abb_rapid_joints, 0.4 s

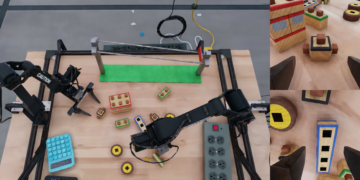R joints 18 120 94 -59 15 -102, -85 -48 66, 23 16 -96, -50 86 2, 51. L joints 50 95 15 11 66 67, 48 213 30, -48 -79 -38, -86 51 1, 70. Camera -304 2 1023, 41 1 -91, 0 -100 -1
T_ROB_R: MoveAbsJ [17.7,120.5,93.8,-59.1,15.4,-102.5], vmax, fine, tool0;
T_ROB_R: g_MoveTo 51.2;
T_ROB_L: MoveAbsJ [50.1,95.3,15.2,11.2,65.9,66.7], vmax, fine, tool0;
T_ROB_L: g_MoveTo 69.9;

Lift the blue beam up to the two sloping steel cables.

T_ROB_R: MoveAbsJ [18.4,122.1,96.5,-61.3,14.7,-100.6], vmax, fine, tool0;
T_ROB_R: g_MoveTo 50.6;
